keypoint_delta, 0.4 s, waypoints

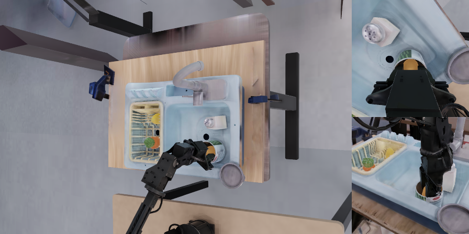R -424 739 -82, 1 100 1, 70 0 -71, 25. Camera 820, -58 82 2, 82 58 0

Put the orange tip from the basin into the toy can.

R500498501489501510510500488
